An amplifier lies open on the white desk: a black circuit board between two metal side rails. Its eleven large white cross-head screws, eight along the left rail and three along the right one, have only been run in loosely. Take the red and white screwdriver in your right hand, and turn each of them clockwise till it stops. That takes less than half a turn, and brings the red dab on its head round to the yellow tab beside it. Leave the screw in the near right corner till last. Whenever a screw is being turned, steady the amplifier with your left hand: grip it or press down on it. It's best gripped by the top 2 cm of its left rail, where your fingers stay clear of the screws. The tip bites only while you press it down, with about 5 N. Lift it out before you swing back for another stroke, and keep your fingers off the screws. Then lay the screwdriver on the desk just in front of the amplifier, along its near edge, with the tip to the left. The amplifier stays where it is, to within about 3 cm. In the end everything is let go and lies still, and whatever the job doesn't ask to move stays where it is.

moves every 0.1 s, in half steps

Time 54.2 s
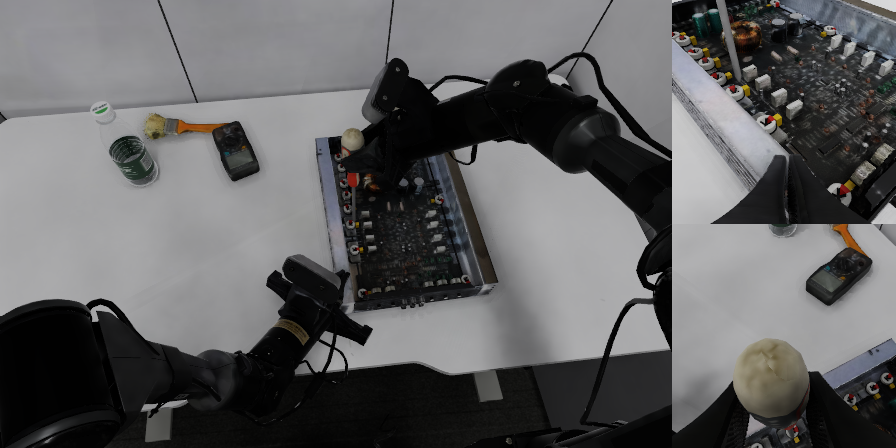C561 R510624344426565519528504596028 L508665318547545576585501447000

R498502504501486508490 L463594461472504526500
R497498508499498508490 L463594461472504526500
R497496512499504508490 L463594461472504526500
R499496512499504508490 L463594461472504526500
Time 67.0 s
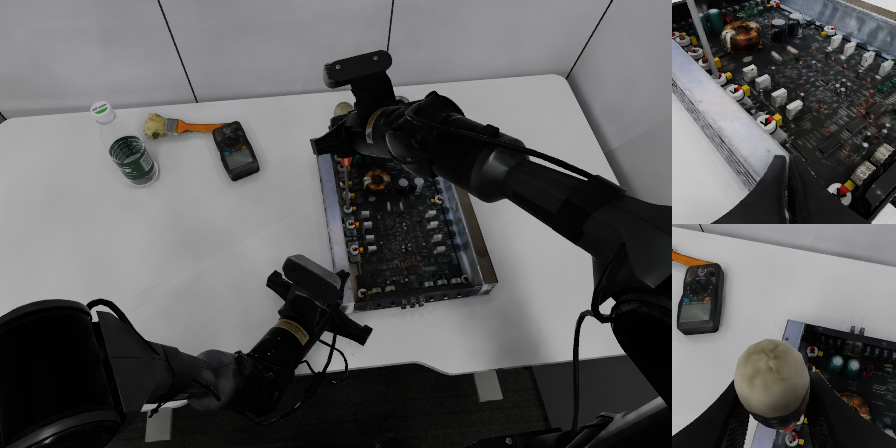C561 R509628360468570564592506539028 L508665318547545576585501447000

R520554480489540487490 L463594461472504526500
R520554480491544487490 L463594461472504524500
R520552480491548489490 L463594463472504524500
R520550480493550491490 L463594463472504526500
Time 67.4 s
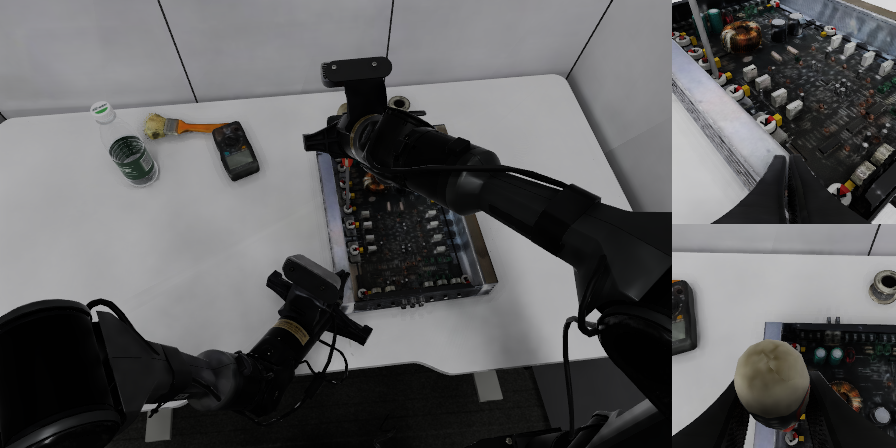C561 R510628360483569570598506518028 L508665318547545576585501447000

R518548477495552492490 L463594461472504526500
R516546475495552492490 L463594461472504526500
R512546473497552492490 L465594461472504524500
R509544471497550492490 L463594461472504524500
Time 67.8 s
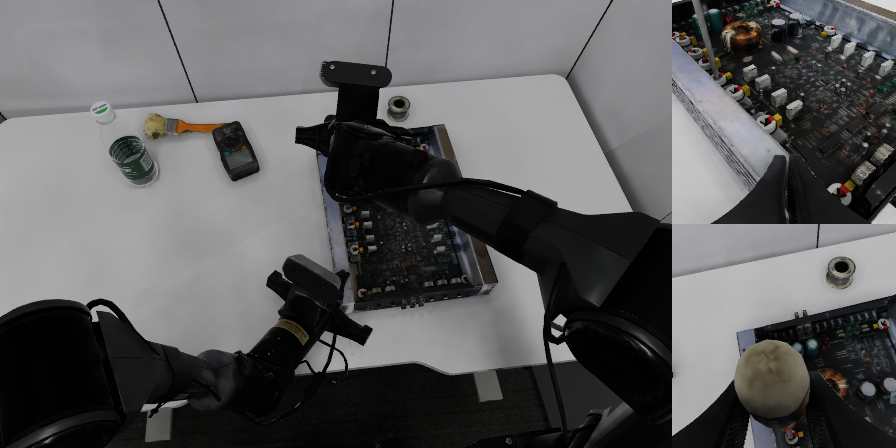C561 R512628359504568574599506489028 L508665318547545576585501447000

R505544470499550490490 L463594461472504526500
R501544468499550490490 L463594461472504526500
R497542468501548490490 L463594461472504526500
R495542467501548490490 L463594461472504524500
